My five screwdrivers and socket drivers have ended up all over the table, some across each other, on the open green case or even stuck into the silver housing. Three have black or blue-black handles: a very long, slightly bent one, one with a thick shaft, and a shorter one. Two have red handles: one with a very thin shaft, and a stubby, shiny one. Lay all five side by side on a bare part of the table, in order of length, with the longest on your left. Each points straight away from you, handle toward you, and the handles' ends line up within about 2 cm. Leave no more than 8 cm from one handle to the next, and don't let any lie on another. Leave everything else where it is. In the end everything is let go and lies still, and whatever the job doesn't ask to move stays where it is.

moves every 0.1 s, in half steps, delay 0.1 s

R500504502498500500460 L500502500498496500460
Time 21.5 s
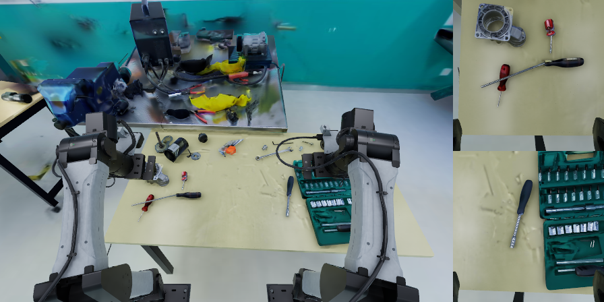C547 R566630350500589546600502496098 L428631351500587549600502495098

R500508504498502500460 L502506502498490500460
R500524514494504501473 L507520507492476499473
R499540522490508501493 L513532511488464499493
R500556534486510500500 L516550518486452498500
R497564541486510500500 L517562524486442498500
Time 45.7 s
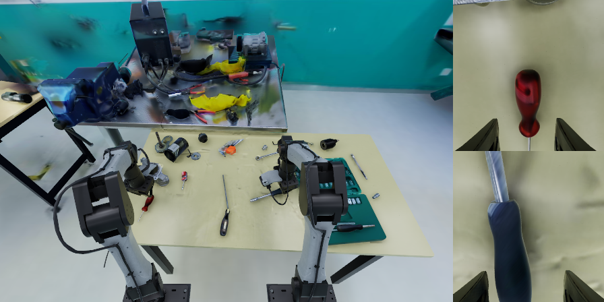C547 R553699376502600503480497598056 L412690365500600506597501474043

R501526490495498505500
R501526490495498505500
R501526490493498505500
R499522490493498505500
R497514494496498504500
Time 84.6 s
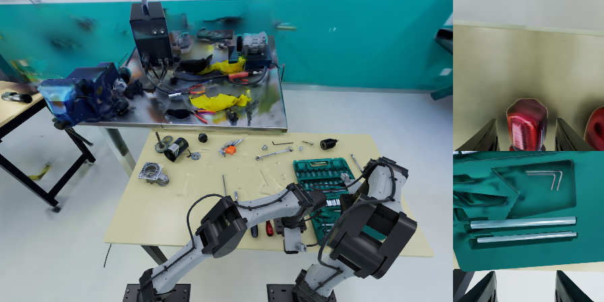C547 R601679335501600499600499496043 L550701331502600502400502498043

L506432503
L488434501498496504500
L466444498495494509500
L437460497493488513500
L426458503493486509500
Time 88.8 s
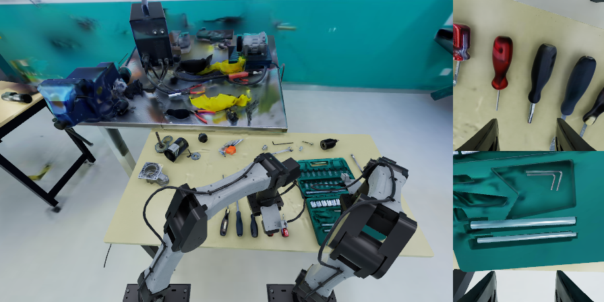C547 R601679335501600500600499496043 L527675336502600499402502478043

done
